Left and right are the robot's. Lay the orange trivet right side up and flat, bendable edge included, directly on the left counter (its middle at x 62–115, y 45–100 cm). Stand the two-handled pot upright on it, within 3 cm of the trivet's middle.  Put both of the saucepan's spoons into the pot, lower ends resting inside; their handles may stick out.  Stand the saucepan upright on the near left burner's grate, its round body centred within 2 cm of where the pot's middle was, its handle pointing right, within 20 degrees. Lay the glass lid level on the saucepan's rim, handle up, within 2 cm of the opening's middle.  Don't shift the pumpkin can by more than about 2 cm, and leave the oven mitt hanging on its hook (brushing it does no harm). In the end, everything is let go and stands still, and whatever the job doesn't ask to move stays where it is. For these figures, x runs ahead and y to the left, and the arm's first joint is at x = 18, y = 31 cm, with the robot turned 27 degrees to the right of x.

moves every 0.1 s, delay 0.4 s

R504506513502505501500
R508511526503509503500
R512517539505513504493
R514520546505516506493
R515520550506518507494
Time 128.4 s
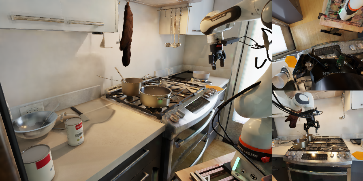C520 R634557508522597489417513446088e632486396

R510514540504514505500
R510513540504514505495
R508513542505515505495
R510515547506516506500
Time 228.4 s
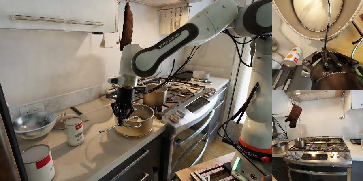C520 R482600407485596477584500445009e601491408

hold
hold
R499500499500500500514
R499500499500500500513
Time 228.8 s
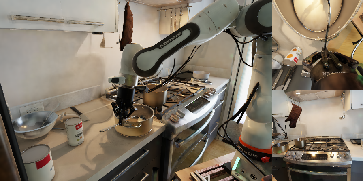C520 R482600408485596478584501445009e602491408

R499498500500500500533
R500497500500500500524
R502485503500500500520
R504473506500500500514
R509465519499506501505
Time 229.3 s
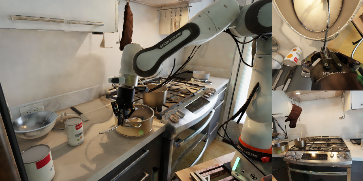C520 R482600408485596478584501445020e602491407

R514461531498513502500
R517470541497519503500
R520483546497523504500
R518495531497518502500
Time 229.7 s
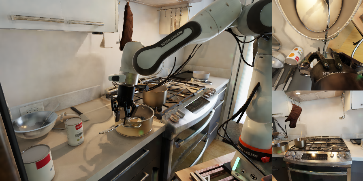C520 R482597409484597480583503445042e604490406

R516501530497519502500
R513502531496521503500
R510501525496518503500
R511499531497520504500
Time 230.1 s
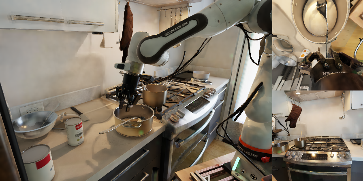C520 R485587422476596483573506432042e610488402

R511496534497521504500
R509496530497519504500
R510494533497519504500
R510492536496520504500
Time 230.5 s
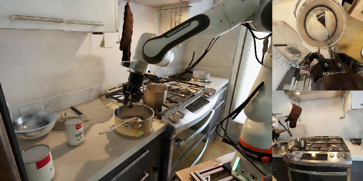C520 R489587431471595486561507421042e614487399

R509492535496519504500
R509490537496519505500
R509489539496519505500
R507491532496517504500
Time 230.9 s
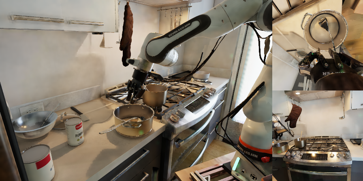C520 R491585442464593491545509411042e616487398

R507492529496515503500
R505492527496514503500
R505491532496516504500
R506488538496518505500
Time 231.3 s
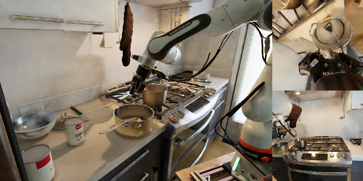C520 R494582455459591497529510405042e617486398

R505489536496516505500
R504489538496517505500
R503489539495517505500
R502489541495518505500
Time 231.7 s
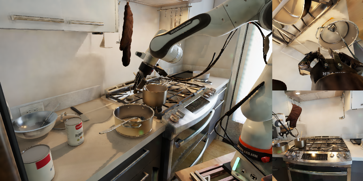C520 R496579465455590502515510402042e618486398

R502490545495519505500
R502491547495519505500
R501494548495519504500
R500497550495518504500
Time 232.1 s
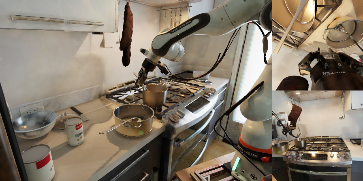C520 R499575476452587509499510401042e619486398

R500499552495518503500
R500500553495518503500
R500501553496518503500
R499502549496517503500
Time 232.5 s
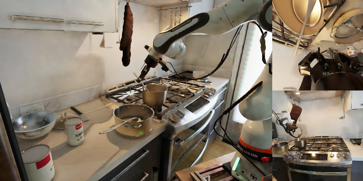C520 R503570489450585517480508402042e618486400

R497503543496515503500
R496504536496512503500
R495505528496509502500
R495505525496508502500
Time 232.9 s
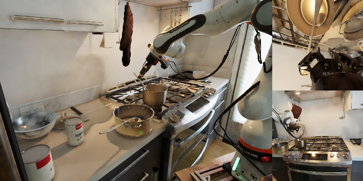C520 R506568503451583525463506407042e617487405

R496505522496507501500
R496505520497506501500
R496506519497505501500
R496506518497505501500
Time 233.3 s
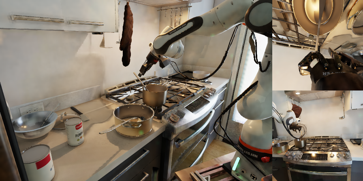C520 R507567512452582530452504412042e615487409

R496507518497505501500
R496507518497505501500
R496507515497504500500
R496508512497503500500
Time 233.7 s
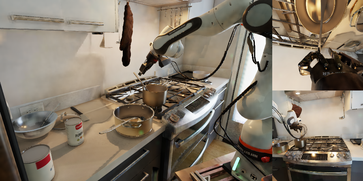C520 R507567516452582532448502415042e615488411

R495508510497502500500
R495508508497502500500
R495507508497502500500
R495507508497502500500
